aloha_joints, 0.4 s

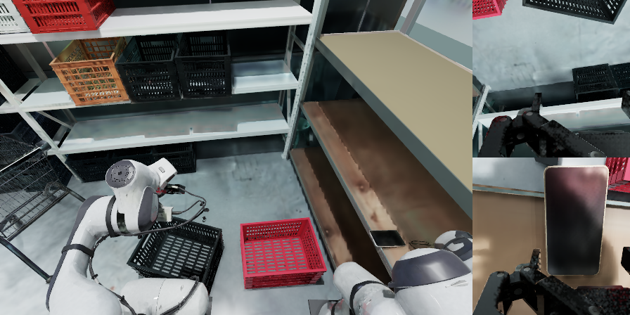R joints -53 -27 -24 -161 -14 126 7, 77 -602 690, -4 15 -99, 96 27 0, 88. L joints -1 -64 11 -161 8 125 3, 343 359 912, 46 0 -89, 1 100 1, 87. Camera -129 78 1607, 68 3 -73, 3 -100 -1
[-0.009, -1.124, 0.185, -2.817, 0.134, 2.186, 0.044, 0.99, -0.930, -0.478, -0.422, -2.809, -0.241, 2.197, 0.131, 1.00]

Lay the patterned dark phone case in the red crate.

[-0.009, -1.124, 0.185, -2.817, 0.134, 2.186, 0.044, 1.00, -0.933, -0.463, -0.426, -2.812, -0.247, 2.219, 0.128, 1.00]
